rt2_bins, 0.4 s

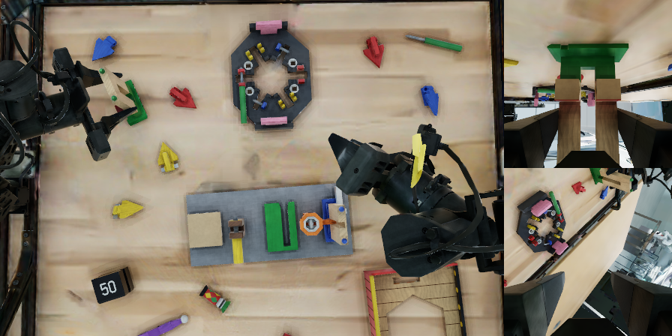R 65 -108 254, 60 61 -52, 6 61 79, 49. L 175 245 70, 36 -79 -49, 91 41 0, 60. Camera 3 -4 870, 5 3 -100, 0 -100 -3

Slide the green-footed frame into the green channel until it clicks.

0 128 128 128 128 128 128 97 129 127 134 129 127 128 196
